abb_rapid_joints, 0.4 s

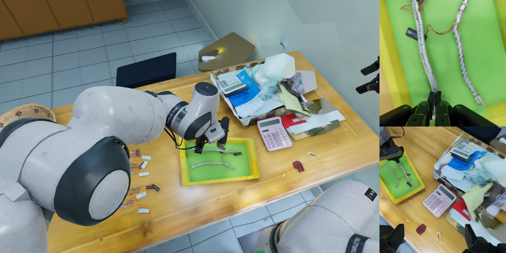R joints 18 -50 -61 -126 -15 104 -71, 306 -629 392, 36 31 -88, 63 -78 -2, 89. L joints -36 39 -15 -102 15 138 62, 429 -186 38, -1 2 -100, -86 51 2, 7. Camera 2 1 862, 55 -18 -82, -32 -95 0
T_ROB_R: MoveAbsJ [17.7,-50.2,-60.7,-126.2,-15.1,104.2,-71.0], vmax, fine, tool0;
T_ROB_R: g_MoveTo 89.0;
T_ROB_L: MoveAbsJ [-35.7,39.0,-14.6,-101.6,14.6,137.7,62.0], vmax, fine, tool0;
T_ROB_L: g_MoveTo 7.4;

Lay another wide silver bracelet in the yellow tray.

T_ROB_L: MoveAbsJ [-35.8,39.6,-14.2,-102.7,14.6,140.3,63.0], vmax, fine, tool0;
T_ROB_L: g_MoveTo 0.4;
